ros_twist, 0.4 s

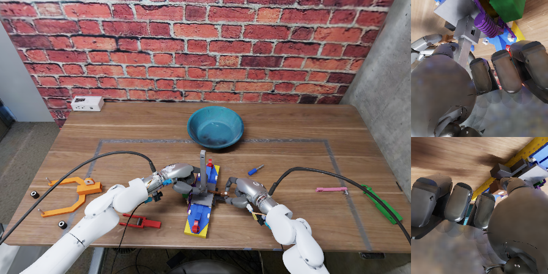R 490 -57 63, 16 65 -74, -97 23 -1, 13, tips -16 -145 243, -15 -166 244, -3 -137 150, 18 -140 143, 34 -151 127. L 505 23 94, -12 -70 -70, 98 -17 1, 14, tips -42 154 234, -42 175 234, -19 146 142, 0 150 131, 19 159 122. Camera 41 8 890, 66 1 -75, 2 -100 0

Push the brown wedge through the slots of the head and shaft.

right_twist: {linear: {x: 0.002, y: 0.011, z: -0.001}, angular: {x: 0.00, y: 0.00, z: 0.00}}
right_gripper: {position: 0.000}
right_thumb: {thumb_x: 0.000, thumb_y: 0.000, thumb_z: 0.000}
right_index: {index_x: 0.000, index_y: 0.000, index_z: 0.000}
right_middle: {middle_x: 0.000, middle_y: 0.000, middle_z: 0.000}
right_ring: {ring_x: 0.000, ring_y: 0.000, ring_z: 0.000}
right_little: {little_x: 0.000, little_y: 0.000, little_z: 0.000}
left_twist: {linear: {x: 0.001, y: 0.001, z: -0.001}, angular: {x: 0.00, y: 0.00, z: 0.00}}
left_gripper: {position: 0.000}
left_thumb: {thumb_x: 0.000, thumb_y: 0.000, thumb_z: 0.000}
left_index: {index_x: 0.000, index_y: 0.000, index_z: 0.000}
left_middle: {middle_x: 0.000, middle_y: 0.000, middle_z: 0.000}
left_ring: {ring_x: 0.000, ring_y: 0.000, ring_z: 0.000}
left_little: {little_x: 0.000, little_y: 0.000, little_z: 0.000}
